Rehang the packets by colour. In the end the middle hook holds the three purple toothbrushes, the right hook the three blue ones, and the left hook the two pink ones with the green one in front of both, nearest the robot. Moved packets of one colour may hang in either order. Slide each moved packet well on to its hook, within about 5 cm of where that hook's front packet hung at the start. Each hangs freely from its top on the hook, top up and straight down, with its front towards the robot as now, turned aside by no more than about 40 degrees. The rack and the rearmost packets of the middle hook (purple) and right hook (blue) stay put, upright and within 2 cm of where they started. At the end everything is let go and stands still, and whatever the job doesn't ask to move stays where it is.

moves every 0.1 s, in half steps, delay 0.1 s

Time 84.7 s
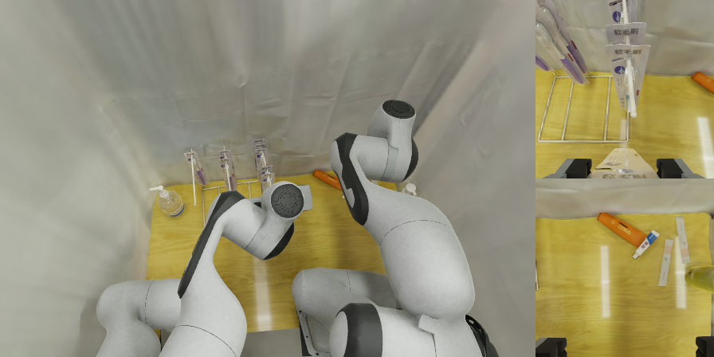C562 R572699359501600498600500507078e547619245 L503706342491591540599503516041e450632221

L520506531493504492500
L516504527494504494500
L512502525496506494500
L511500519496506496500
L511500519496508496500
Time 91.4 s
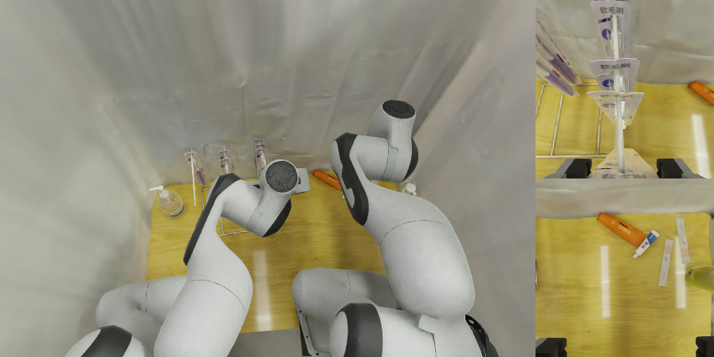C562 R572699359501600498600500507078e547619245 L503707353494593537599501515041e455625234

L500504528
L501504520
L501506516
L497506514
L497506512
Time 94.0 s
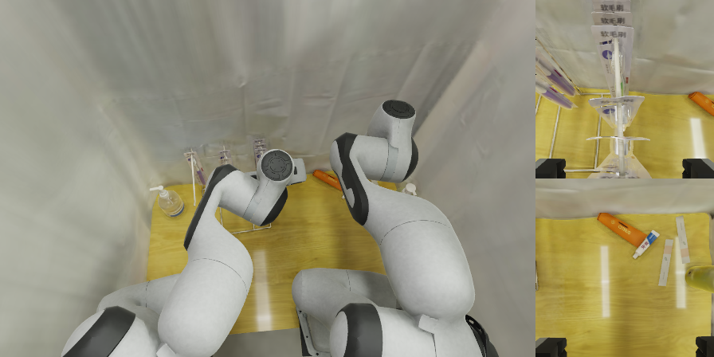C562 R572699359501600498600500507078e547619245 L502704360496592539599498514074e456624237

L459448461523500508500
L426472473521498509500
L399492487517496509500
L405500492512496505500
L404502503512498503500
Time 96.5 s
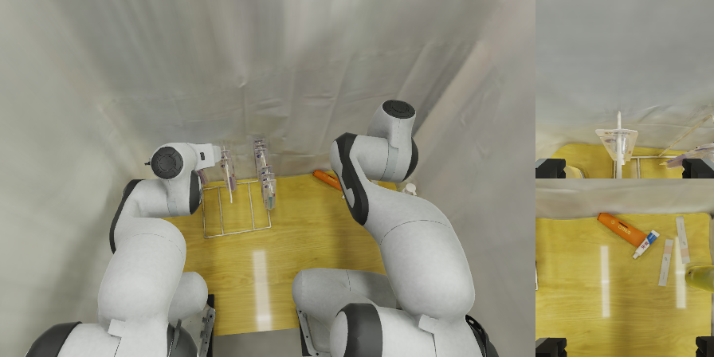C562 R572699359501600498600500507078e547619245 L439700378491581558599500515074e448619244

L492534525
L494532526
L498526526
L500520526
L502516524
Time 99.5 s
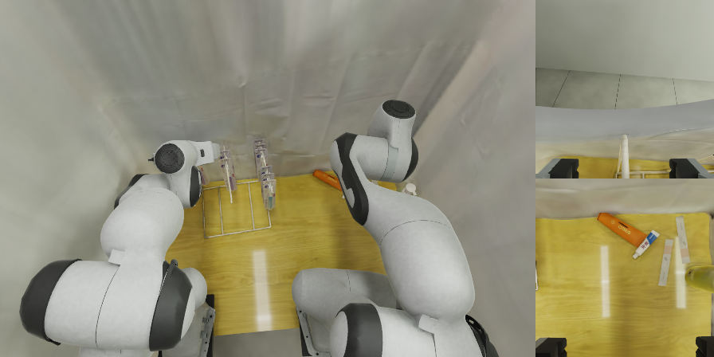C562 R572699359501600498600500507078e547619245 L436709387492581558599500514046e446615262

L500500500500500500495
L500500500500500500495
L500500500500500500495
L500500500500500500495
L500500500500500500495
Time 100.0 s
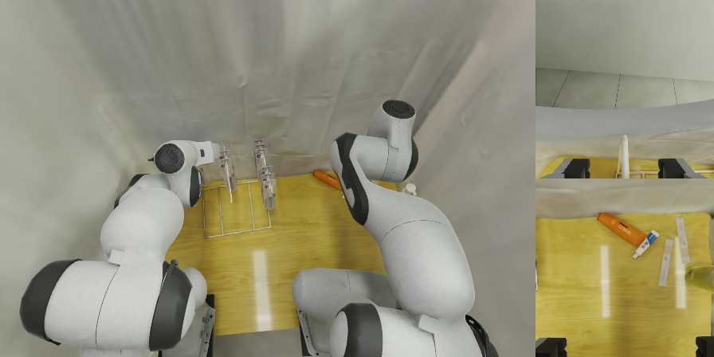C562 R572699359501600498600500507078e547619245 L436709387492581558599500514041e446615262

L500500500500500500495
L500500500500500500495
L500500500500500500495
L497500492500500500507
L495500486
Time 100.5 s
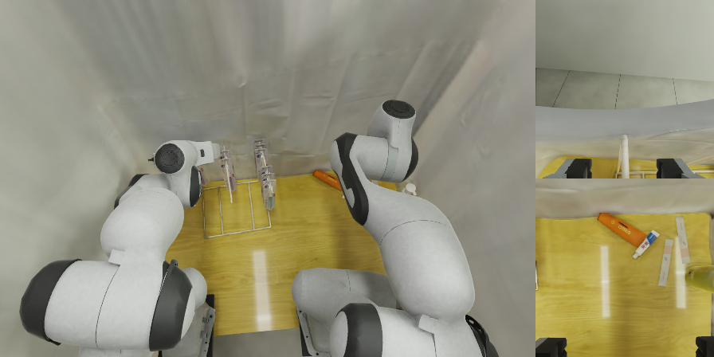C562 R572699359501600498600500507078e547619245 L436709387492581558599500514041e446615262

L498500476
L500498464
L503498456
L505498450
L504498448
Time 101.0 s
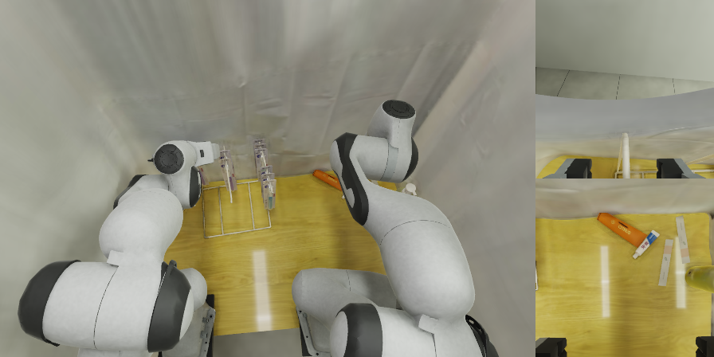C562 R572699359501600498600500507078e547619245 L436709386492581558599500514041e446615261

L504498446
L504498446
L503498452
L503498456
L503498458
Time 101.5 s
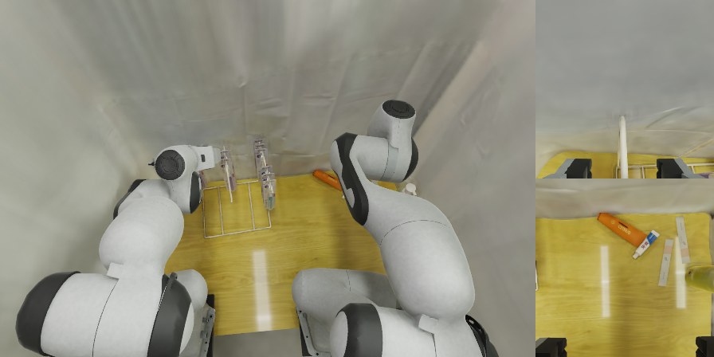C562 R572699359501600498600500507078e547619245 L437709383492580559599501513041e446615257

L503500460
L503500460
L503500462
L504500464
L504500466498498498520
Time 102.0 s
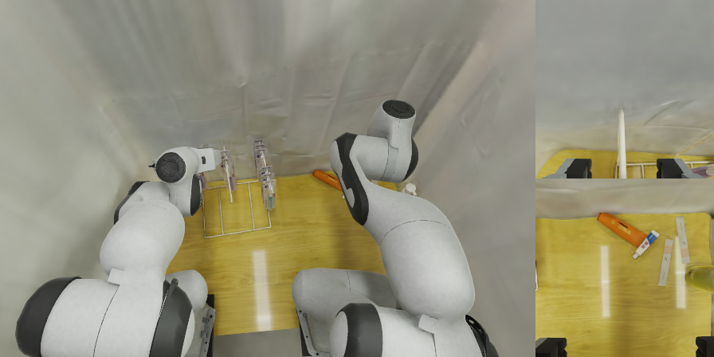C562 R572699359501600498600500507078e547619245 L438709382491580559599501513041e446616255

L502500468498498498520
L502500468498498498514
L502496472
L500492476
L499488482
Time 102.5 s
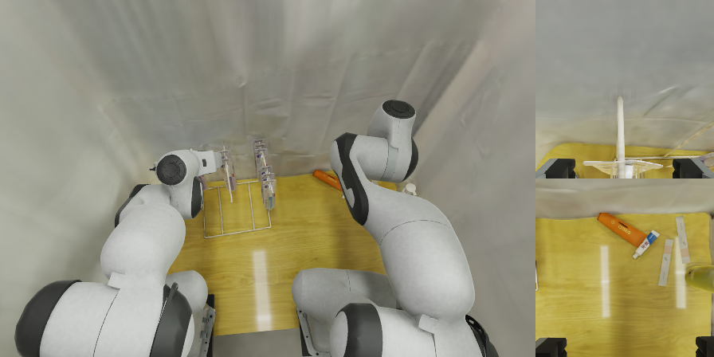C562 R572699359501600498600500507078e547619245 L438710379492581558599500514061e446616253

L497488490488500499500
L496494494474500498500
L498496502464502496500
L499494512460504495500
L499492518458504495500
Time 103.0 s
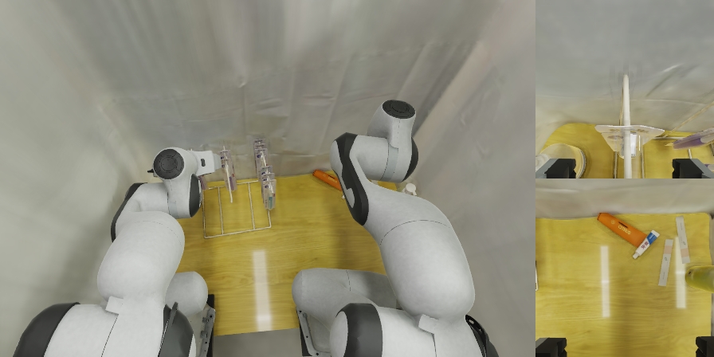C562 R572699359501600498600500507078e547619245 L439710374493589544599499516061e447618247

L496496522456504495500e500486558
L490498525456504497500
L486504529456504497500
L486508535468504498500
L489514539480506499500
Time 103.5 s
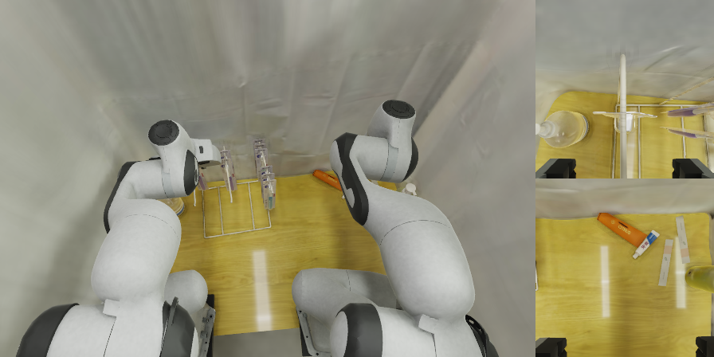C562 R572699359501600498600500507078e547619245 L439707371497598521599499517061e448617249

L489518541488506501500
L488520537492506501500
L488516535494506502500
L488514533494504502500
L490514531494504502500
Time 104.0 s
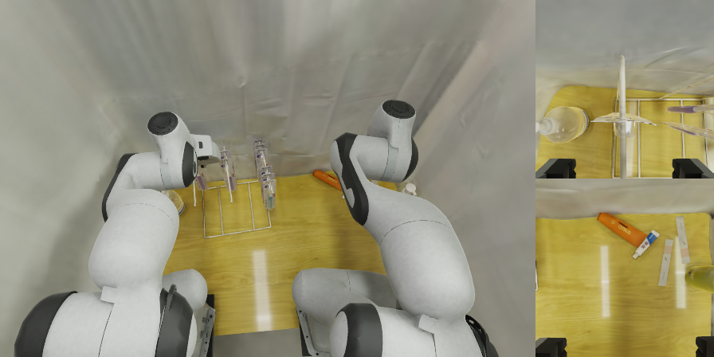C562 R572699359501600498600500507078e547619245 L439707374497598518599500515061e447616253

L496518522494502500500
L499520512494502498500
L502518504
L502510498
L500502496
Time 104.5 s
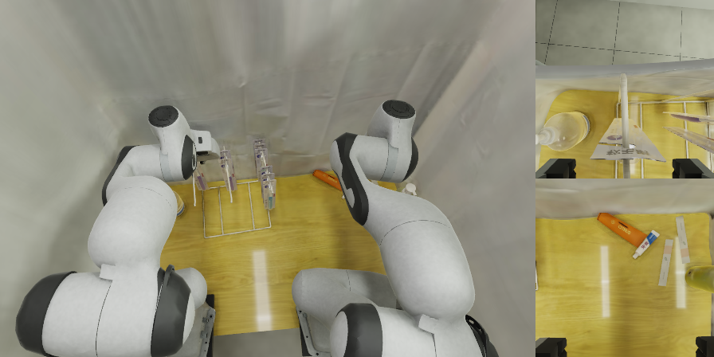C562 R572699359501600498600500507078e547619245 L438710377498599514599500514061e446615259

L500496494
L500494494
L500494494
L500494494
L500494494
L500494494
L500494494
L500498494
L500500494
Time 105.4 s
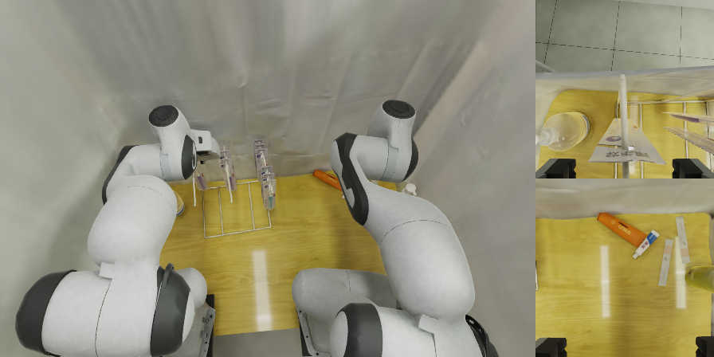C562 R572699359501600498600500507078e547619245 L438709377498599515599500514061e446615259

L500504494
L500506494
L502504496
hold
hold
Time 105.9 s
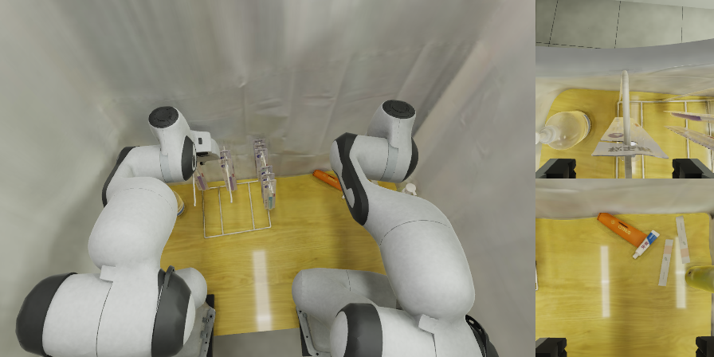C562 R572699359501600498600500507078e547619245 L438709376497599515599501514061e446615258

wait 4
L494506506510498501500
L489512513518498501500
L487516513522498502500
L490514505514500501500
L496506506514500501500
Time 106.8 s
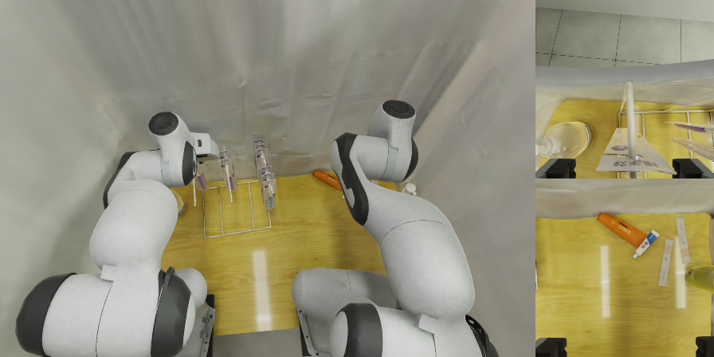C562 R572699359501600498600500507078e547619245 L436711378495597524599501514061e446615258

L501498510516500501500
L507490514516500501500
L511488511514500499500
L510490505510498499500
L510494501506498498500
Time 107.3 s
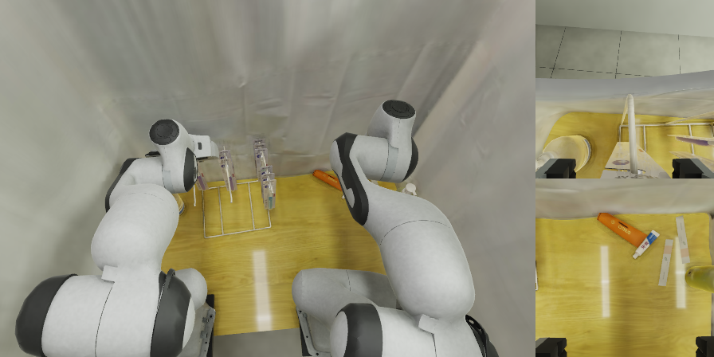C562 R572699359501600498600500507078e547619245 L436709381494594533599501513061e446615257

L508498499
L506500500
L506502500
L506502500
L504502500
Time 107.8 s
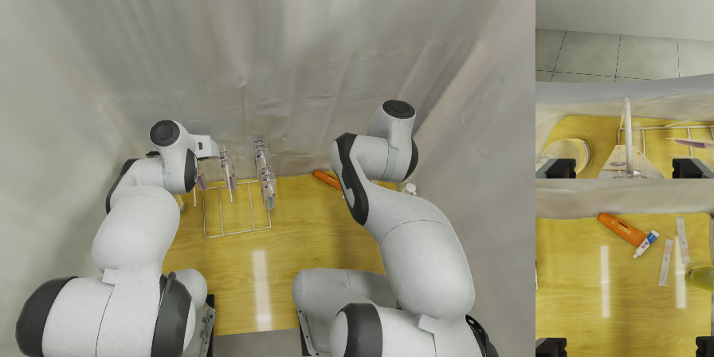C562 R572699359501600498600500507078e547619245 L437709381495594534599501514061e446615257

hold
hold
hold
hold
L498500500500500502495
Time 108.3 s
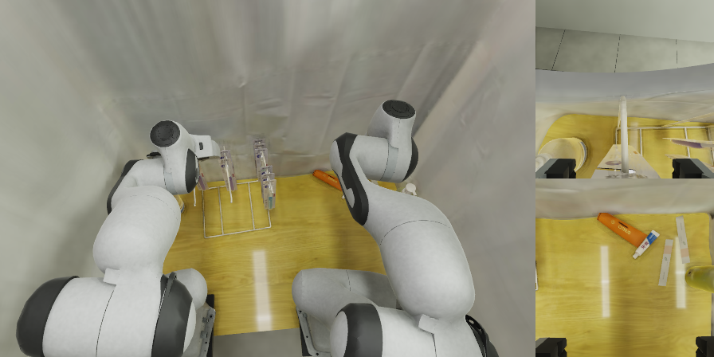C562 R572699359501600498600500507078e547619245 L438709381495594534599500515061e447615257

L498500500500500502495
L498500500500500502495
L496500500500500500495
L496500500500500500495
L496500500500500500495
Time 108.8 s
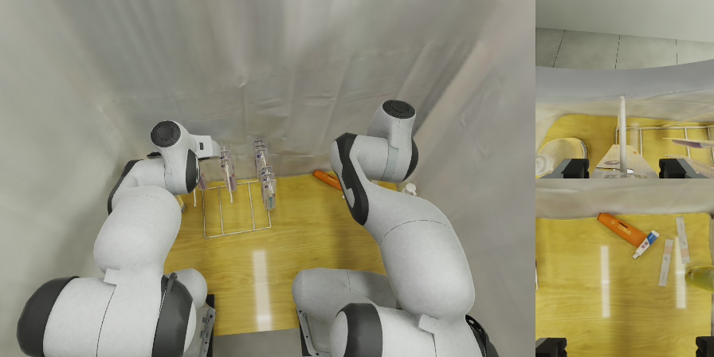C562 R572699359501600498600500507078e547619245 L438709381495594534599500514045e447615257

L498500500500500500495
L498500500500500500495
L500500500500500500495
L500500500500500500495
L500500500500500500495
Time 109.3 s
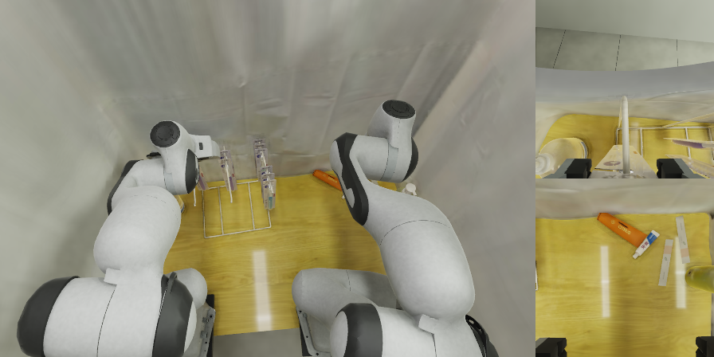C562 R572699359501600498600500507078e547619245 L437709380495594534599500515041e447615257

L500502500500500500507
L498504498
L499502488498500500500
L502498476494500500500
L505498462492500499500
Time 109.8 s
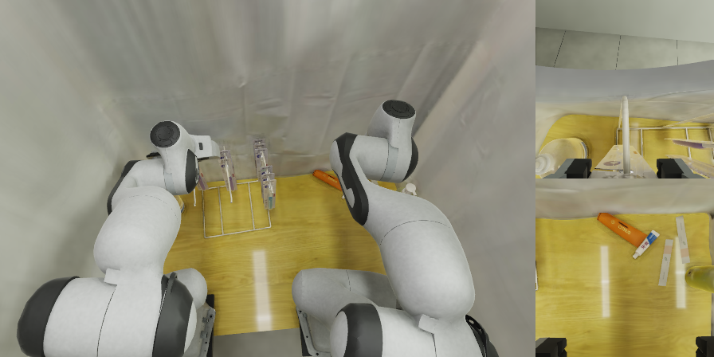C562 R572699359501600498600500507078e547619245 L437709380495594534599500515041e447616255

L511496449490500499500
L514496441488500497500
L518496439488502497500
L518496437488502497500
L520496439488502497500
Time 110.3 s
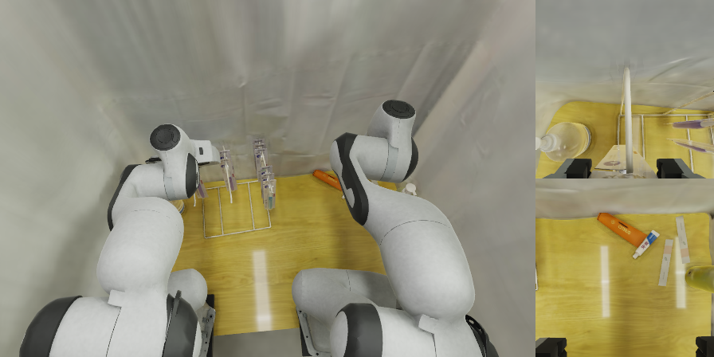C562 R572699359501600498600500507078e547619245 L438709372494596529599501516041e449618248

L520496439488502495500
L520496441488502495500
L520496441488502495500
L520496441488502495500
L520496441488502495500
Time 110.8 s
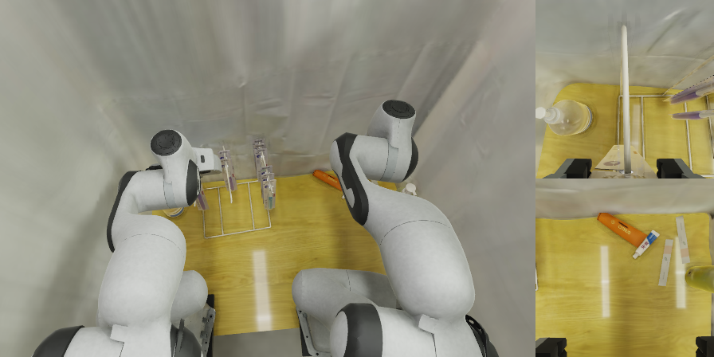C562 R572699359501600498600500507078e547619245 L440708363495597522599502515041e450621239

L520496439488502495500
L520496439490500495500
L520496439489500493500
L520496439489500493500
L520496437487500493500
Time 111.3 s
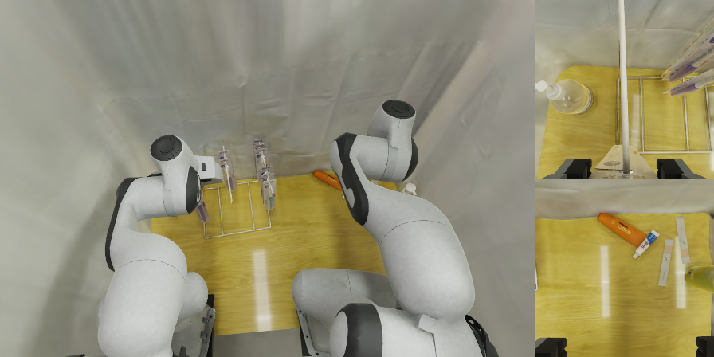C562 R572699359501600498600500507078e547619245 L442708354496599517599502515041e450626231

L520496437488500495500
L520496439488500495500
L520496439490500495500
L522496438490500495500
L522496438489500493500
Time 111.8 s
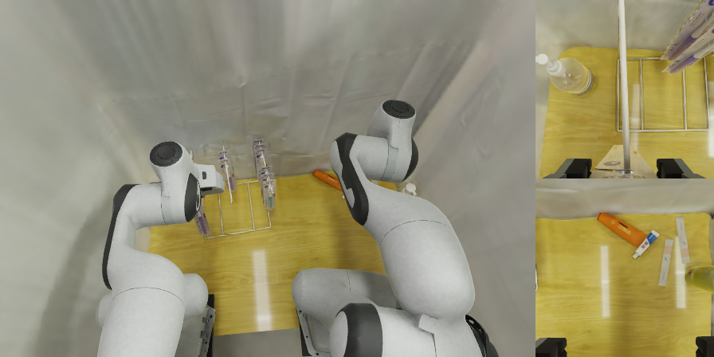C562 R572699359501600498600500507078e547619245 L443707345496599510599502514041e450631222

L522496436487498493500
L526498434487498493500e484544445
L529498432488500495500e482548443
L546500447496500496500
L562500462504500498500
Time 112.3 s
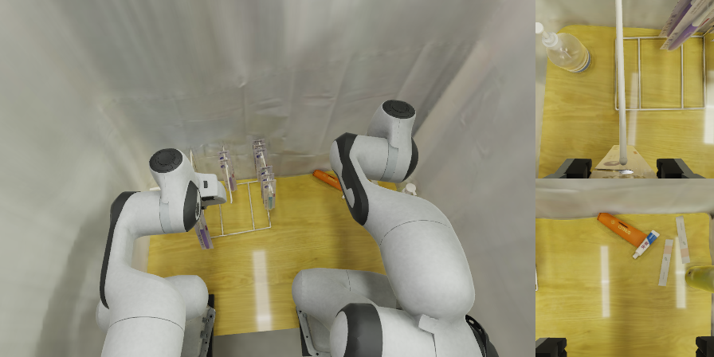C562 R572699359501600498600500507078e547619245 L446707335498600504599501515041e448637215

L585498480512500499500
L598498491516500501500
L590496500516500501500
L586498504516500501500
L580496505514500501500
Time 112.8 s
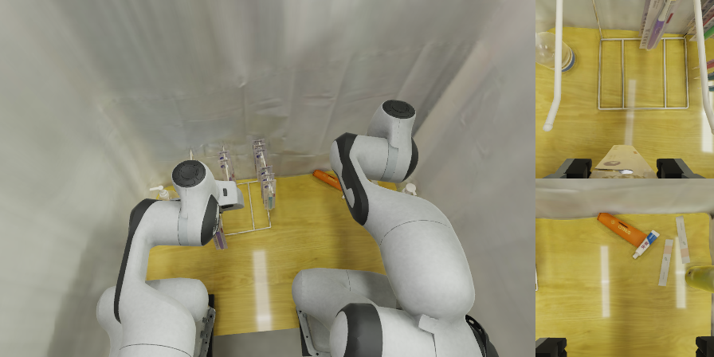C562 R572699359501600498600500507078e547619245 L460708334497599513599501515041e446642209

L575494505512502499500
L569494507510502499500
L563494510508502497500e505490510
L555494512506502498500e509488513
L545494515
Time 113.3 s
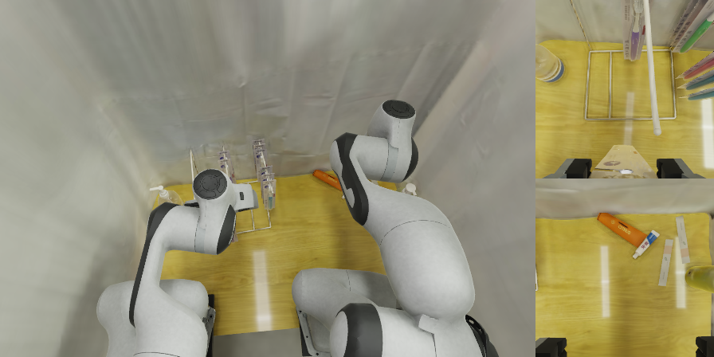C562 R572699359501600498600500507078e547619245 L469708335496598521599501515041e446643208

L535494520
L530494524500500496500
L526494524
L526496524
L525498520494500496500
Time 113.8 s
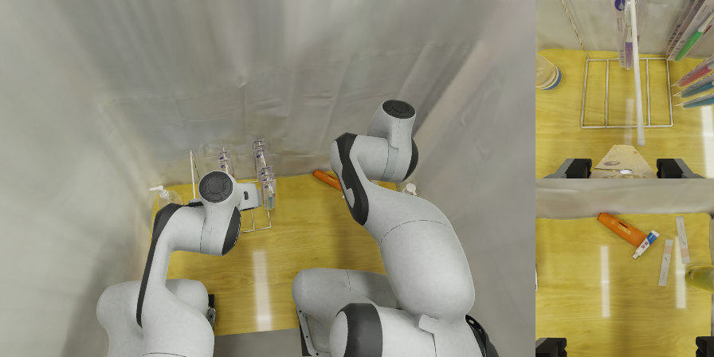C562 R572699359501600498600500507078e547619245 L470708338495597525599501515041e447643209

L523498520494502496500
L525498516494502496500
L525498514494502496500e512472529
L525498510494504496500
L527498510494504496500
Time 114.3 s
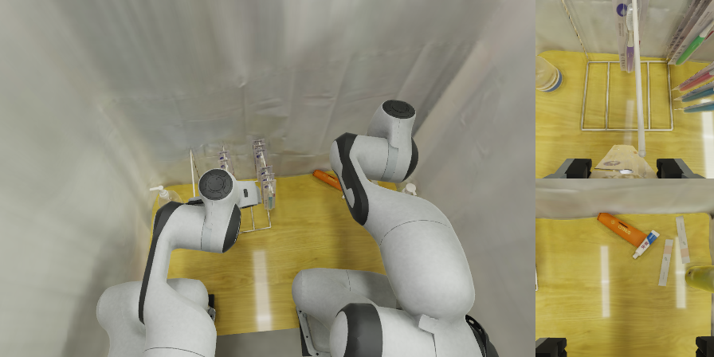C562 R572699359501600498600500507078e547619245 L470708339494597525599501517041e449642210

L527498508494504496500
L527496508494504496500
L522498506492504497500
L516502505492504497500
L508504503494502496500
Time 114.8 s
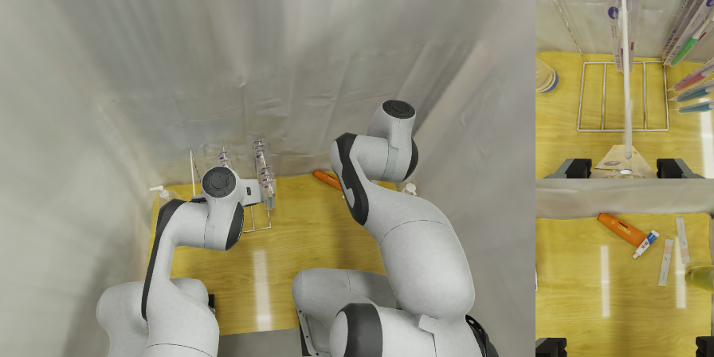C562 R572699359501600498600500507078e547619245 L473707340496597524599501515041e450641212

L502504500
hold
L496498496
L496496496
L496496496
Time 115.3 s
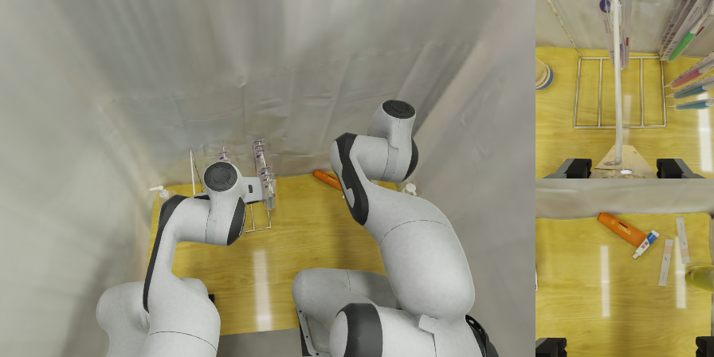C562 R572699359501600498600500507078e547619245 L473708341497598522599500515041e450638214

L496496496
L496496496
L496496496
L498498494
L498498494
L498498494
L498498494
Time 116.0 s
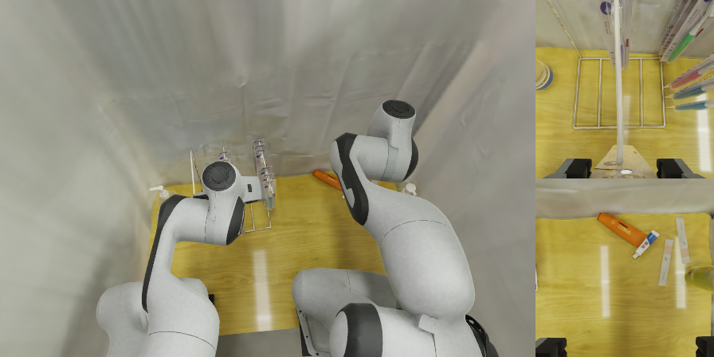C562 R572699359501600498600500507078e547619245 L473707341497597522599499515041e450638214

L498500494
L498502494
L498504496
L498504498
hold
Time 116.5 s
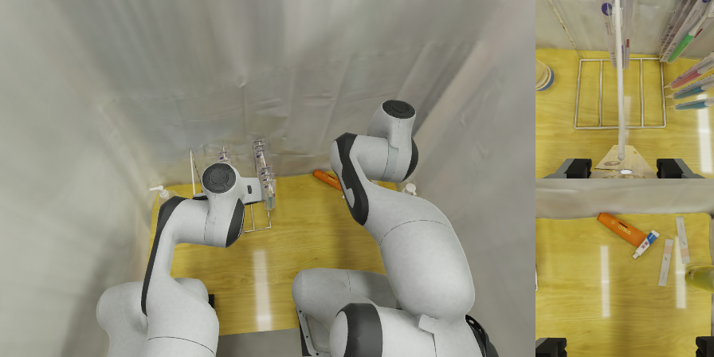C562 R572699359501600498600500507078e547619245 L473707340497597523599500514041e449639213

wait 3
L502502504
L502504504
L503504510
L503504514
L503504518502500502500
L503504520
L500504522
L496504524
L496504522e523488520
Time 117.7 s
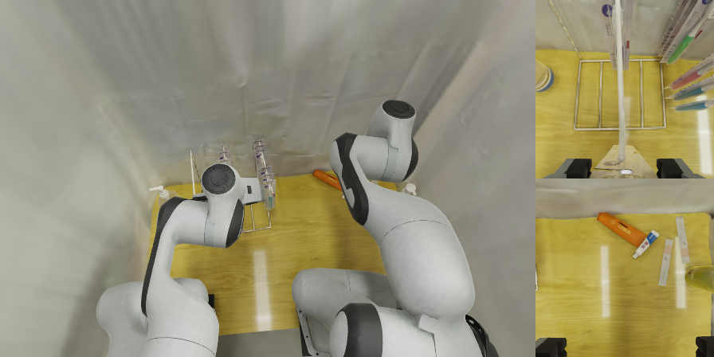C562 R572699359501600498600500507078e547619245 L473707341497597524599499515041e450639213

L496506522e523488520
L497506520
L501504518
L503504516
L503502516
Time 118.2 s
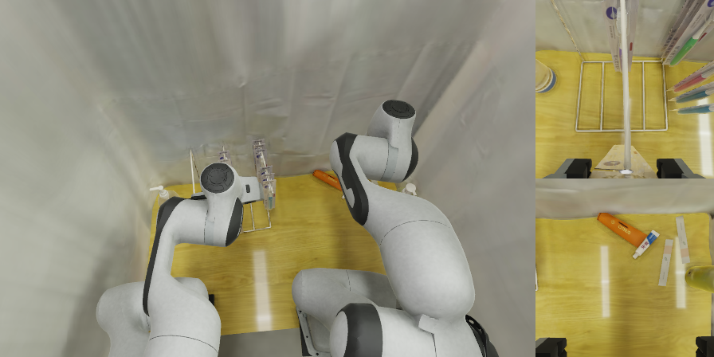C562 R572699359501600498600500507078e547619245 L472707341496597524599500515041e451639213

L503502516
L505502512
L507502510
L506502506
L506502502
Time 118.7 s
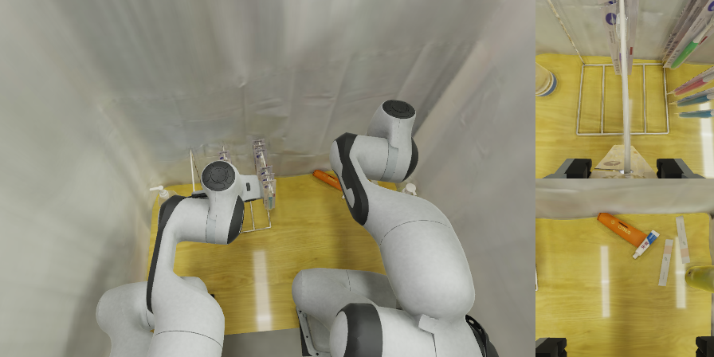C562 R572699359501600498600500507078e547619245 L472708343496597524599501515041e453639215

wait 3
L498498498
L498498498
L498498498
L498498498
L498498498
L498498498
L498498498
L498498498
L498498498
L498498498
L498498498
L498498506
L501500514504498500500
L500502528
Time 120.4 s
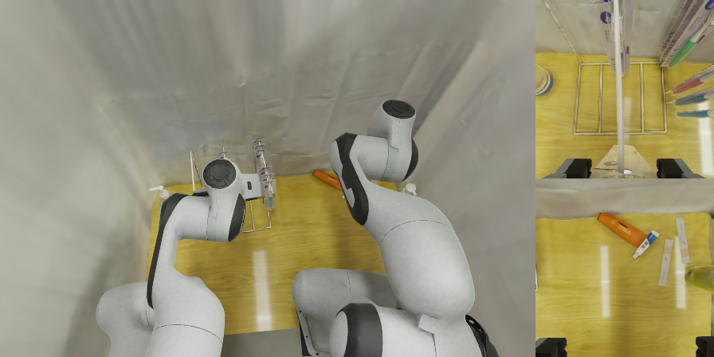C562 R572699359501600498600500507078e547619245 L473708344497597524599500514041e453637216

L497504538504496502500
L495510546
L496514554500498502500
L500514558
L502514562498502500500
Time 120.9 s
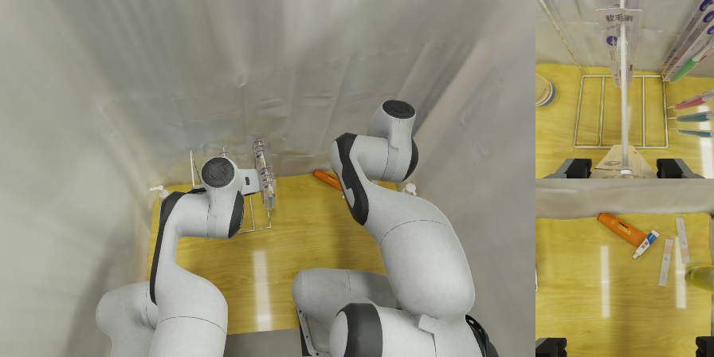C562 R572699359501600498600500507078e547619245 L471707350495595529599500517041e456635220

L502514564498504500500
L502514564498504502500
L500514562
L500514562498504502500
L500512562500504502500
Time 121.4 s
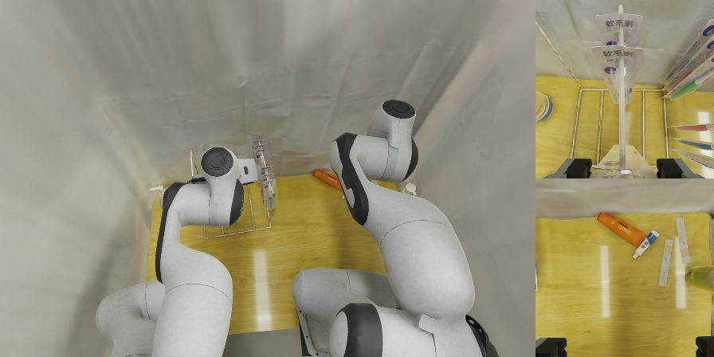C562 R572699359501600498600500507078e547619245 L469707360495595532599499517041e459630229

L500512562e515466579
L501512546
L501512544
L501510540498504502500
L501510540
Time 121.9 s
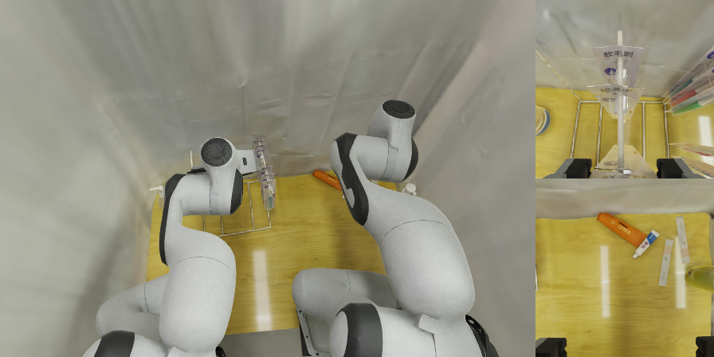C562 R572699359501600498600500507078e547619245 L468707367495594534598499517041e462627237

L498512536
L496512534
L496512530498504500500
L494512526
L492512525
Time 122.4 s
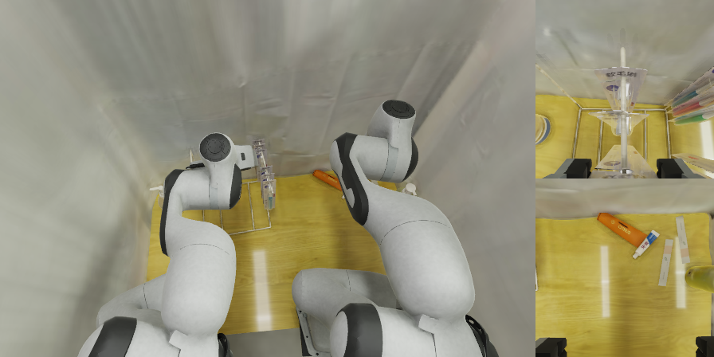C562 R572699359501600498600500507078e547619245 L467707371494593535598499517041e462625241

L495512518
L497512516
L501510514
L503510514
L503510514
L503510514
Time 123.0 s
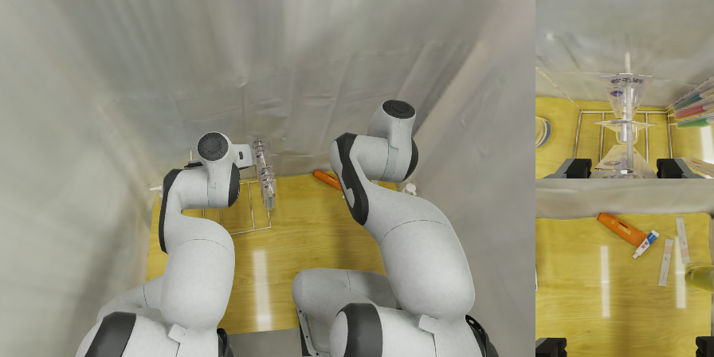C562 R572699359501600498600500507078e547619245 L466708372494593535599499517041e462624243

L503510512
L503508510
L502504506
hold
hold
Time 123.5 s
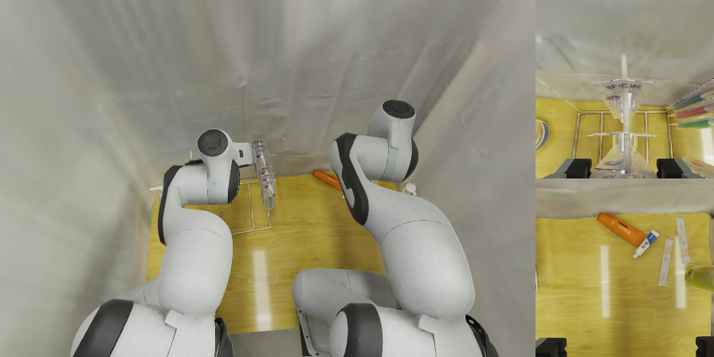C562 R572699359501600498600500507078e547619245 L466709374496594533599499515041e461623246

L500498496
L500498496
L498498496
L498498496
L498498496
L498498496
L498498496
L498498496
L498498496
L498498496
L498498496
L498498496
L498498496
L498500494
L498502494
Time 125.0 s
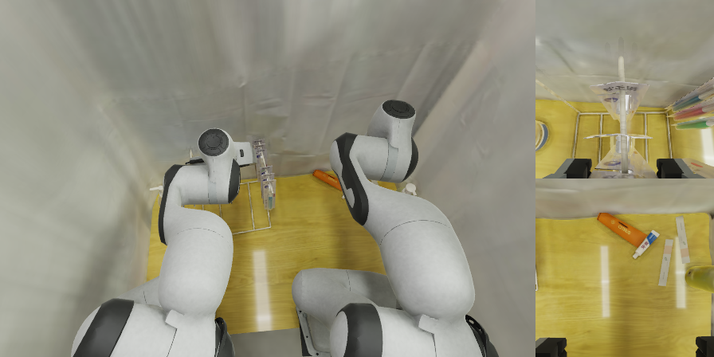C562 R572699359501600498600500507078e547619245 L466709374495594534599500515041e462623246

L500502496
hold
hold
hold
L502500500500500500533
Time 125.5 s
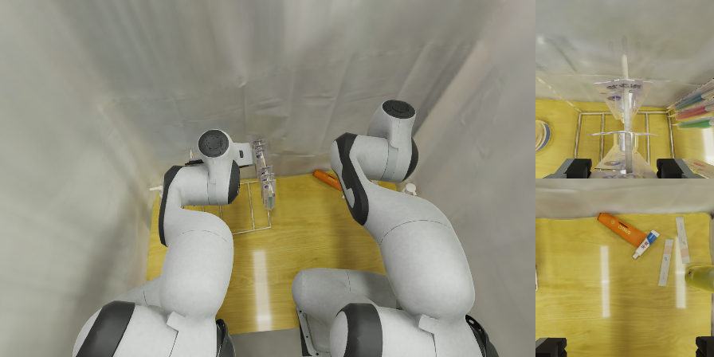C562 R572699359501600498600500507078e547619245 L466709373494594534599500515041e462623245

L502500500500500500533
L511482509494500498523
L519466519488500497500
L517440511478500496500
L508418503470498496500
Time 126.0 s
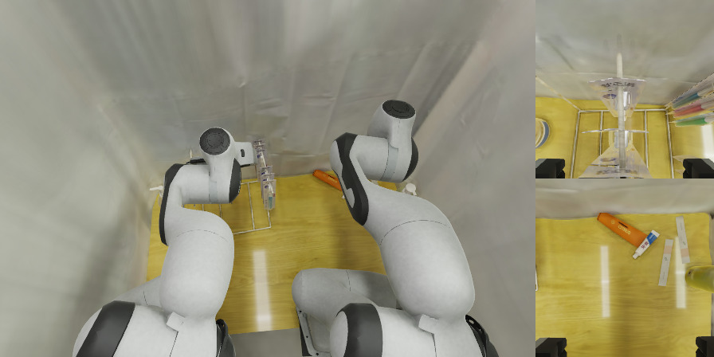C562 R572699359501600498600500507078e547619245 L468707373495595530599500515074e462623245

L513420487470498494500
L524430474472498496500
L550456471478498498500
L572476469480500497500
L574488475484500499500
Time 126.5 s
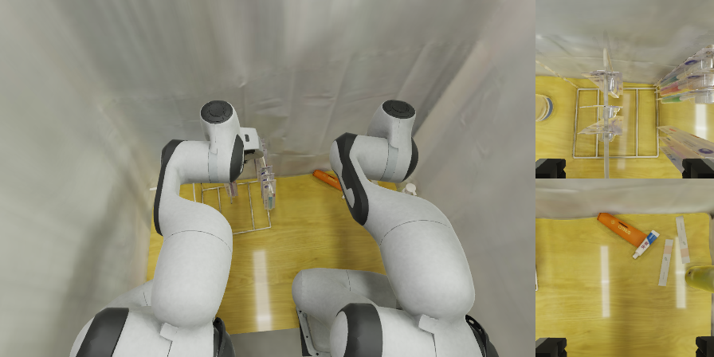C562 R572699359501600498600500507078e547619245 L474696368498599513599500516074e462623244

L583494478486500499500
L587496480484500497500
L593496482484500495500
L574494491485500493500
L577500487483502491500
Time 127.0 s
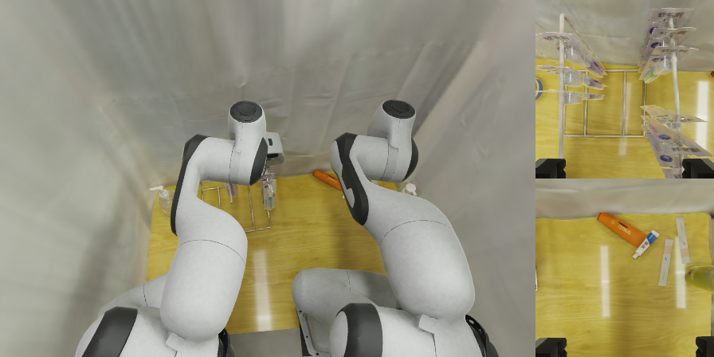C562 R572699359501600498600500507078e547619245 L489696362495600507599504516074e462624243

L577508483481500489500
L569510485481500487500
L555522488483500487500e471472548
L539532491485502487500e471474544
L526528496487500487500
